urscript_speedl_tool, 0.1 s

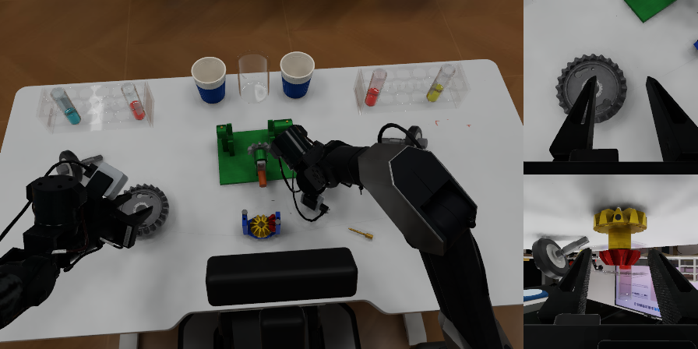R 162 777 458, 43 65 62, -82 -1 58, 50. L -227 679 303, 39 64 66, 86 0 -51, 42. Camera 819, -1 88 47, 100 1 0

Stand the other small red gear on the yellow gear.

speedl(in_tool([-0.003, -0.008, -0.004, 0.01, 0.01, 0.07]), a=5) # right
rq_move(130) # right
speedl(in_tool([0.000, 0.000, 0.000, 0.00, 0.00, 0.00]), a=5) # left
rq_move(145) # left
